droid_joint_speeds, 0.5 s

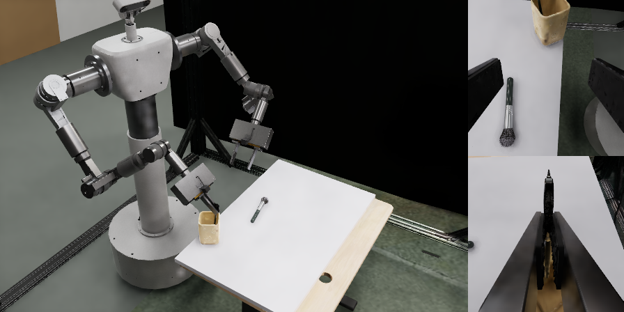R joints 130 -94 -109 -90 0 78 14, 631 -143 164, 77 12 -63, 13 -99 -3, 4. L joints -128 -77 139 -105 -52 74 14, 547 85 223, 18 -69 -70, -97 -26 0, 70. Torso joints 188. Base. Camera 1602 -1058 1326, -57 60 -56, 72 69 0

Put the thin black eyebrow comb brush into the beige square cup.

[0.01, 0.01, 0.01, 0.13, 0.03, -0.05, 0.00, 1.00, 0.00, 0.00, 0.00, 0.00, 0.00, 0.00, 0.00, 0.25, 0.000, 0.000, 0.000, 0.000]
